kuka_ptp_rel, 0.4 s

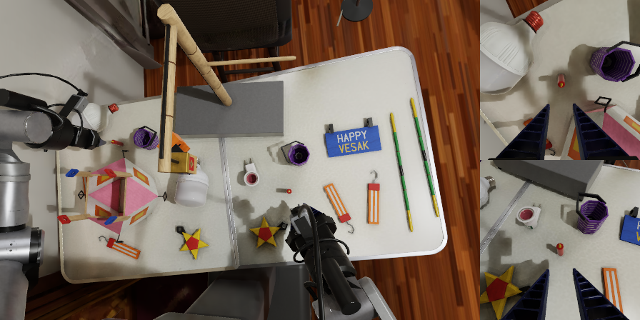R joints 31 -45 17 -132 -25 33 -91, 242 -210 102, 62 35 -70, 50 -87 1, 34. L joints -40 44 -9 -69 43 93 99, 442 386 138, 11 2 -99, -26 -96 -5, 34. Camera 284 -201 903, 11 19 -98, 0 -98 -19

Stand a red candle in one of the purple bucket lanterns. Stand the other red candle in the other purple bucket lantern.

R: PTP_REL {A1 -2.43, A2 1.17, A3 1.12, A4 1.80, A5 0.54, A6 0.91, A7 -0.38}
R: GRIP(33.8)
L: PTP_REL {A1 -0.32, A2 -0.90, A3 -0.56, A4 2.21, A5 -0.73, A6 -1.77, A7 0.62}
L: GRIP(33.8)
